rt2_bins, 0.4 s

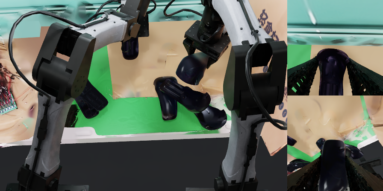R 344 -160 142, -8 9 -99, -56 -83 -3, 53. L 536 41 53, 68 5 -73, 8 -100 0, 68. Camera -237 -23 931, 51 1 -86, 3 -100 0

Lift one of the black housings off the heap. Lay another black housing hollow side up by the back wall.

0 128 128 128 128 128 128 165 128 128 123 129 129 129 117
